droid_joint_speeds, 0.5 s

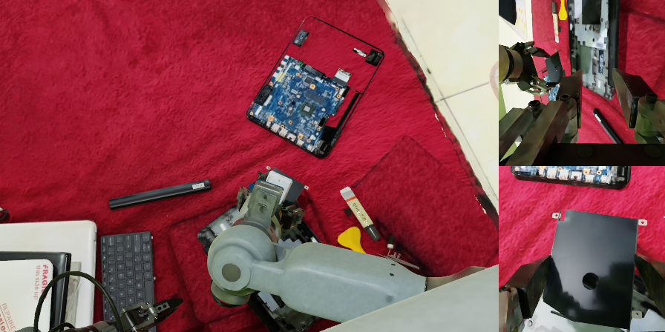R joints -55 79 -27 85 67 10 85, 376 -95 80, 43 -38 -82, -66 -75 -1, 73. L joints 68 -24 18 -98 72 -30 -13, 239 139 155, 15 -79 -59, -18 56 -80, 26. Camera 107 56 1186, 29 -11 -95, -34 -94 0

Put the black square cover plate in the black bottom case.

[-0.20, 0.21, -0.07, -0.26, -0.24, 0.19, -0.10, 0.36, 0.00, 0.00, 0.00, 0.00, 0.00, 0.00, 0.00, 0.72]
